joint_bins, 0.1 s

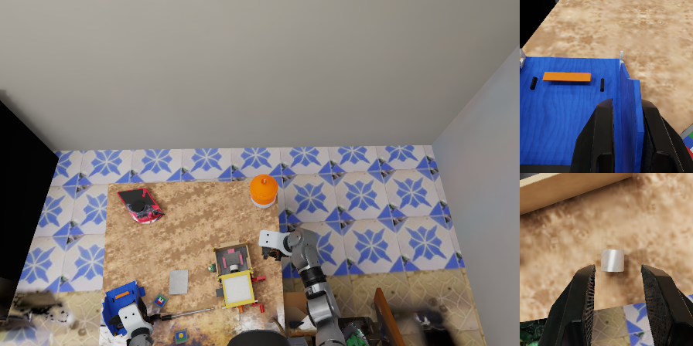R joints -56 -12 13 43 -36 21 74, 346 -48 48, 9 47 -88, 99 -16 1, 28. L joints 23 26 21 -8 -35 15 0, 208 349 40, 81 31 -50, 37 -93 2, 10. Camera 73 13 1146, 44 -3 -90, -3 -100 2

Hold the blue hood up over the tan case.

128 128 128 128 128 128 128 83 126 129 128 131 128 128 128 32
